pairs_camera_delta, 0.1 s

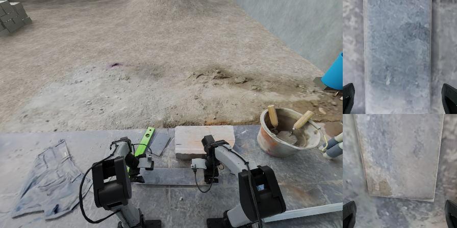R 192 321 798, -6 73 68, 5 -68 73, 98. L -150 322 814, 42 69 59, -3 66 -75, 98. Camera 868, -2 -66 -75

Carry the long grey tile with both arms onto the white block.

R: position x=-3 y=+2 z=-1 rotation rx=-0.5 ry=-0.8 rz=+0.4 grip=+1 | L: position x=+0 y=+0 z=+0 rotation rx=+0.1 ry=+0.0 rz=+0.1 grip=+1
